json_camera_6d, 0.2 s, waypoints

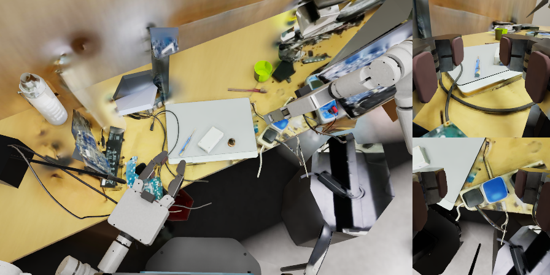R 248 -87 1188, -29 12 95, 86 -41 31, 101. L -108 74 1217, 47 -80 36, 88 43 -18, 60. Camera 1241, 0 -37 -93
{"right": {"position": [0.248, -0.087, 1.188], "rotation": [-0.426, -0.904, -0.018, 0.858, -0.410, 0.310], "gripper": 0.101}, "left": {"position": [-0.108, 0.074, 1.217], "rotation": [0.013, -0.404, -0.914, 0.882, 0.435, -0.180], "gripper": 0.060}}

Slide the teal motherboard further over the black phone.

{"right": {"position": [0.248, -0.087, 1.188], "rotation": [-0.427, -0.904, -0.018, 0.857, -0.411, 0.310], "gripper": 0.101}, "left": {"position": [-0.112, 0.085, 1.216], "rotation": [0.009, -0.405, -0.914, 0.883, 0.433, -0.183], "gripper": 0.061}}
